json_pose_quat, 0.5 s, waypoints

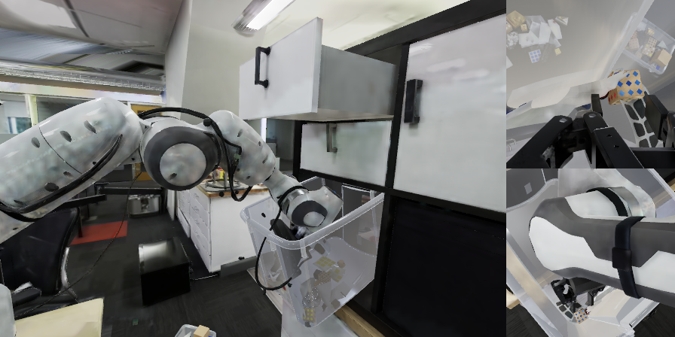R 647 98 51, -34 33 -88, 27 93 25, 43. Camera 235 -459 521, 48 86 -15, 87 -49 2
{"arm": {"position": [0.647, 0.098, 0.051], "rotation": [0.192, -0.108, -0.964, -0.150], "gripper": 0.043}}

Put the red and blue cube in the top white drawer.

{"arm": {"position": [0.644, 0.113, 0.028], "rotation": [0.257, -0.173, -0.942, -0.127]}}
